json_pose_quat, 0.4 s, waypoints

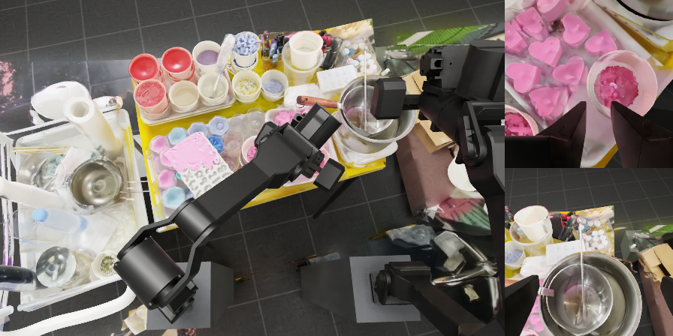R 346 -231 290, 76 0 -65, 0 -100 0, 86. L 289 -57 94, 34 -28 -90, -60 -80 2, 18. Camera 34 59 820, 30 0 -95, -3 -100 -1
{"right": {"position": [0.346, -0.231, 0.290], "rotation": [0.001, -0.908, -0.001, -0.418], "gripper": 0.086}, "left": {"position": [0.289, -0.057, 0.094], "rotation": [0.080, 0.925, -0.304, 0.212], "gripper": 0.018}}

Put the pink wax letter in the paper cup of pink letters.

{"right": {"position": [0.346, -0.231, 0.291], "rotation": [0.001, -0.909, 0.000, -0.418]}, "left": {"position": [0.292, 0.065, 0.111], "rotation": [0.036, 0.990, -0.101, 0.086], "gripper": 0.024}}
